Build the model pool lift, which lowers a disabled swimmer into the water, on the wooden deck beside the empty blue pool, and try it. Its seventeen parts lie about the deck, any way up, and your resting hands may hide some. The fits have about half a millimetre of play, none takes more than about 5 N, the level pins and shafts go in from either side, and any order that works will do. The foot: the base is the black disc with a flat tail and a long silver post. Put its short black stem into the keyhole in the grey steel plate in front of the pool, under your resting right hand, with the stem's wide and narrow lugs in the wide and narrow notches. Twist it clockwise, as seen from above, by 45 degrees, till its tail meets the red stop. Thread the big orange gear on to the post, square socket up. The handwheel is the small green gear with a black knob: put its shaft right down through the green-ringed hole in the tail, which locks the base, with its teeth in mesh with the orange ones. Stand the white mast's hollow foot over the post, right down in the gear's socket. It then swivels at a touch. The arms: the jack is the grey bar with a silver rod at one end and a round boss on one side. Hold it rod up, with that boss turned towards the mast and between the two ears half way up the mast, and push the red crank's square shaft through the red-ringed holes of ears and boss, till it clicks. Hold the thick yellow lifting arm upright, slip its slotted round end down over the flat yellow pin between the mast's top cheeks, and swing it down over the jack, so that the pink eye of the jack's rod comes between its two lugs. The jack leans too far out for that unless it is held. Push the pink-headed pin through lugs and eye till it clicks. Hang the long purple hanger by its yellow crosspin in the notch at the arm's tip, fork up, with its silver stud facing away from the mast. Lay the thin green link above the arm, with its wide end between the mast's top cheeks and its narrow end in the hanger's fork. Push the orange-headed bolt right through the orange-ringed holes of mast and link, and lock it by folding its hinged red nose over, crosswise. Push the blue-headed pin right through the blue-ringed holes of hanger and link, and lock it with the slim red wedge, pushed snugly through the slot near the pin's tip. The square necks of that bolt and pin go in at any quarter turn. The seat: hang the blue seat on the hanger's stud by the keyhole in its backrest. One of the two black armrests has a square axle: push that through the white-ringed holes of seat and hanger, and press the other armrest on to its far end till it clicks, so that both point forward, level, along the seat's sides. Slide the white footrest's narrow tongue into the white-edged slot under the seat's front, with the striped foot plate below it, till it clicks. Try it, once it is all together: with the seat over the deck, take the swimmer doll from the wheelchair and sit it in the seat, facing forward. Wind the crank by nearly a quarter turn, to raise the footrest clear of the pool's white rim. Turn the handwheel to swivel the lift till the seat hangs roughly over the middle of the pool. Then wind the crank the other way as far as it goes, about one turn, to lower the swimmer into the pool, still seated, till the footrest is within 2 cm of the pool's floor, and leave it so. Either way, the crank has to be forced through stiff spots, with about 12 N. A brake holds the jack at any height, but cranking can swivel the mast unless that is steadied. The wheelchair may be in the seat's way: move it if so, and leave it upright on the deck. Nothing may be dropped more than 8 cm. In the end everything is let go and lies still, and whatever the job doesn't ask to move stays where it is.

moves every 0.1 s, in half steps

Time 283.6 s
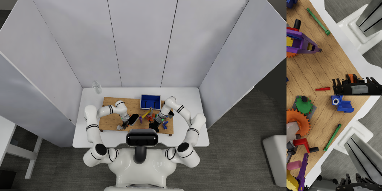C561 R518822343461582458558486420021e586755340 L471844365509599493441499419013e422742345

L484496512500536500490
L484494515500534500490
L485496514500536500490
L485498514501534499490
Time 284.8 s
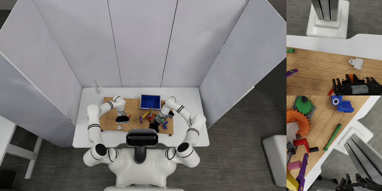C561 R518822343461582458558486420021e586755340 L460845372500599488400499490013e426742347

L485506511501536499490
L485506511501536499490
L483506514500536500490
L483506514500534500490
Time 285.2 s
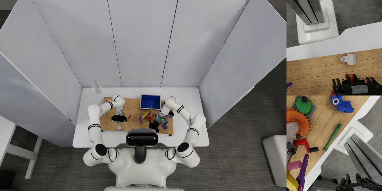C561 R518822343461582458558486420021e586755340 L457846374498599488402500518013e427743347

L485506514500536500490
L483506514500536500490
L484514512500532500490
L487522509501526501490
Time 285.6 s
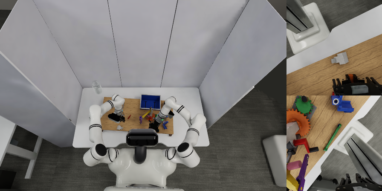C561 R518822343461582458558486420021e586755340 L453848377495599489409500542014e428744347

L494520505500518500490
L497516503500508500490e503520494
L499516501e500518494
L500516497
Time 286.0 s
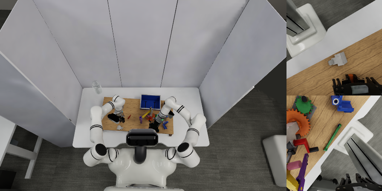C561 R518822343461582458558486420021e586755340 L453851377494599489412500547014e430748346

L499514501
L500510503
L499510501
L499510501
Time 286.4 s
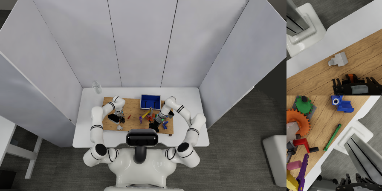C561 R518822343461582458558486420021e586755340 L453853377494599489412500547014e431749346

L499512501
L499508501
L499504501
hold
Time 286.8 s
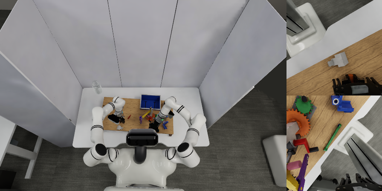C561 R518822343461582458558486420021e586755340 L453855377494599489412500547014e431750346

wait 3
L500500500500500500514
L500500500500500500512
L500500500500500500510
hold
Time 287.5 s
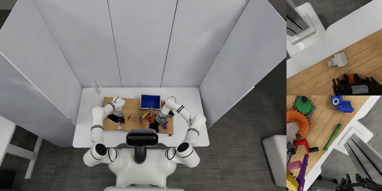C561 R518822343461582458558486420021e586755340 L453855377494599489412500547024e431749346

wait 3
L500498500
L501496501
L503478503
L503462506
L503452509
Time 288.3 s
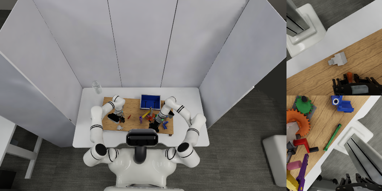C561 R518822343461582458558486420021e586755340 L453850377494599489412500547024e430747346

L503450509
L503468506
L501488504
hold
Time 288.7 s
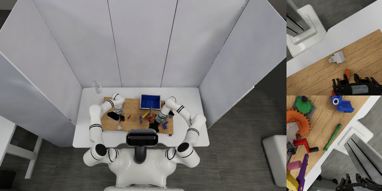C561 R518822343461582458558486420021e586755340 L453845378494599489412500547024e429744347

hold
R512498524504510493500 L500498500503516503500
R525496550509518489500 L499498499504532504500
R533496568512520486500 L497498500504534507500
R534498569513522485500 L496498501505530509500
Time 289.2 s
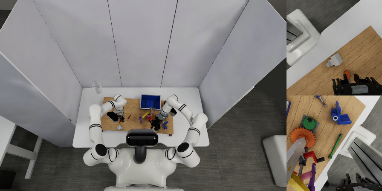C561 R522822352464587467547486413021e588752341 L453845377488599493423495563024e429743347

R525498556510518488500 L500498500504524504500
R526504555509516489500 L499500501504524504500
R529512563510520488500 L494500503504528507500
R528512553510518488500 L499500501503524506500
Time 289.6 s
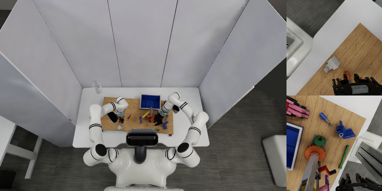C561 R528823363468592477534489406021e588749342 L452845377484599498436491576024e429742347

R525518550509516489500 L501498501504524504500
R528528556510518488500 L500500500503528506500
R526530552509516489500 L497498500503524506500
R522534548507514490500 L499498501504524504500
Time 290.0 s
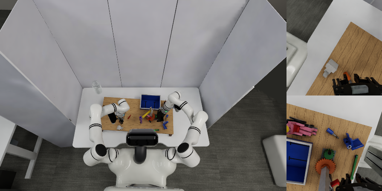C561 R533829374473595487522492403021e587749343 L452845377480598503451488586025e429741348

R524542552509516489500 L499500501504526504500
R521540546507516490500 L497500503503524506500
R518538543507514490500e480518502 L497498500504528507500
R518536540507512490500e479518501 L500498500505532506500
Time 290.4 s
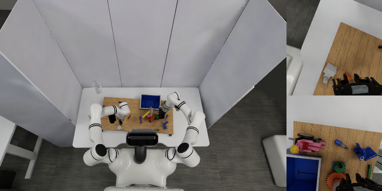C561 R538837383479598495510497401021e584751343 L452845376477597509470484594025e428741348

R509526527506508495500 L500500500504524504500e492508497
R508520523504508496500 L497500503503524506500e492512494
R509520522504508496500 L497502497503528506500
R508516517503506497500 L500500497501522504500
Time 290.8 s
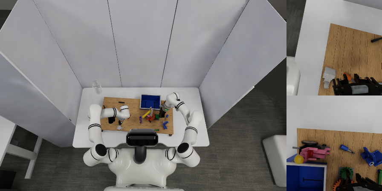C561 R540841388482598499504499400021e582753344 L452845376476596516488481597025e427742347

R503508509 L496500498503524506500
R501502504 L497500500504534507500
L499500499504538507500e485512492
L497498500505538509500e482518489
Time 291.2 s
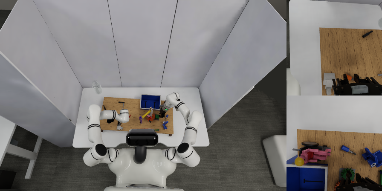C561 R541842388482598499504500400021e581753344 L451845376476594524513478597025e425742346

L496502496505536509500
L499502496504536507500
L496500498504538507500
L496500501504538507500e475518485
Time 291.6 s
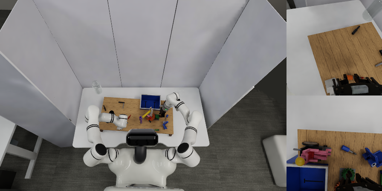C561 R541842388482598499504500400021e581753344 L451845376479592534541477588025e422743345

L497500500504536507500e471526481
L496502496504534507500
L497502494505536509500
L496500498505538509500
